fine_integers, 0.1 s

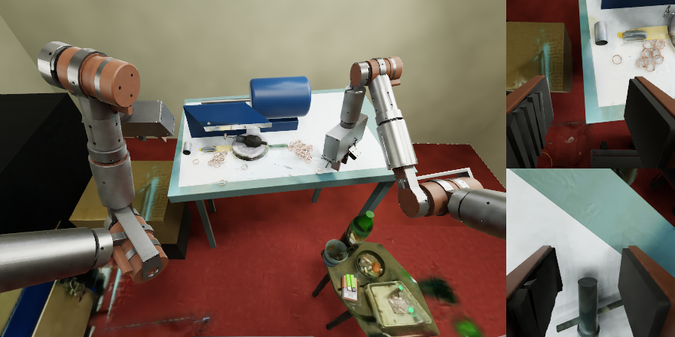R 659 -273 24, -8 -9 -99, -69 72 -1, 33. L 596 242 195, 50 1 -86, 1 -100 -1, 41. Base. Head 0 49. Camera 152 -2 589, 65 0 -76, 0 -100 0
65934,-27338,2384,11275,-28133,798,3315,59603,24250,19485,-30263,-55,-8171,4138,0,0,0,-1,8481

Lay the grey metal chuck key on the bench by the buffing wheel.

66002,-27342,2183,11287,-28159,809,3237,59603,24250,19484,-30239,-70,-8193,4016,-1,0,2,-1,8463
